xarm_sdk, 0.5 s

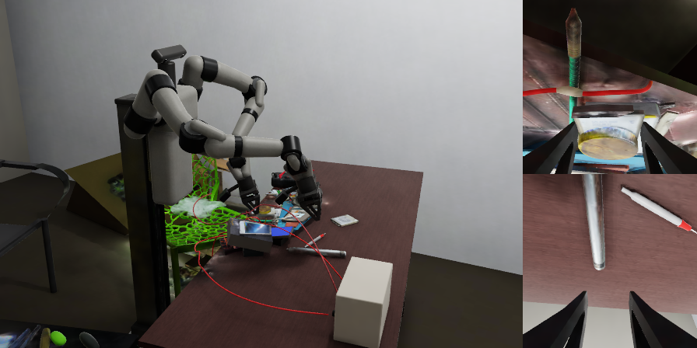R 563 -101 132, 34 6 -94, -18 98 0, 34. L 285 72 40, 29 15 -95, -44 90 1, 50. Camera 930 -1583 823, -33 88 -34, 94 35 0
right.set_servo_cartesian([562.9, -101.5, 131.5, -179.8, 20.3, -169.3])
right.set_gripper_position(321)
left.set_servo_cartesian([285.1, 71.8, 40.4, 179.3, 19.0, -154.4])
left.set_gripper_position(477)

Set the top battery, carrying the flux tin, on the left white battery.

right.set_servo_cartesian([563.0, -101.4, 131.5, -179.7, 20.3, -169.3])
right.set_gripper_position(335)
left.set_servo_cartesian([285.9, 72.3, 71.2, 179.4, 19.8, -153.8])
left.set_gripper_position(96)
